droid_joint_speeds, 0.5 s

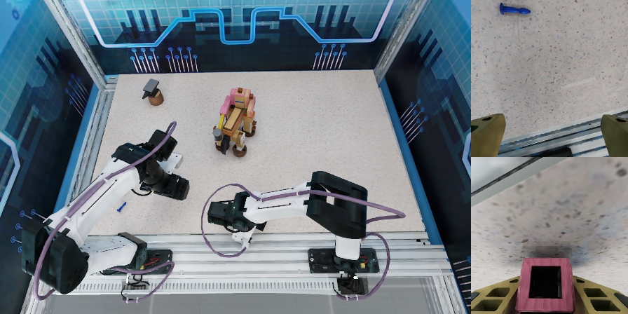R joints 74 106 60 -50 30 -78, 155 -52 22, 45 -21 -87, 44 90 1, 32. L joints -27 68 53 -66 2 -10, 186 207 121, 11 -9 -99, -28 -96 6, 75. Camera -165 -2 933, 49 1 -87, -1 -100 -2

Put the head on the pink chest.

[0.00, 0.02, -0.02, 0.04, 0.00, 0.00, 0.81, 0.00, 0.00, 0.00, 0.00, 0.00, 0.00, 0.19]
